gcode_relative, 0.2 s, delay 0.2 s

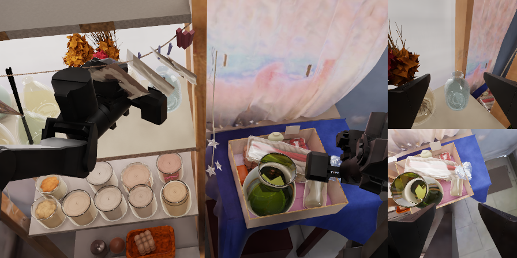R 269 -373 -67, 38 -12 -92, -30 -95 0, 67. L 435 52 154, 81 -55 -19, -56 -83 1, 86. Camera -51 -2 649, 57 -5 -82, -12 -99 -2

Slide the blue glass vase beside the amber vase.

T1 G91 G1 X0.0 Y0.0 Z0.0 A0.0 B0.0 C0.0 S67.4
T2 G91 G1 X-0.3 Y0.5 Z-0.6 A0.0 B0.0 C0.0 S85.0
